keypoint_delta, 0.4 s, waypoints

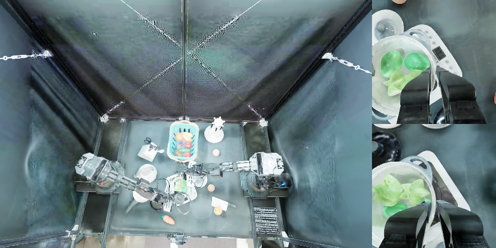R -2 1161 210, -51 86 -4, 16 14 98, 6. L -23 1158 103, 59 81 2, -14 13 -98, 7. Camera 1248, 1 90 44, 100 -1 0

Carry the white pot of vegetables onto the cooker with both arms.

R499504501501500505499499494 L504503502502499507500500493
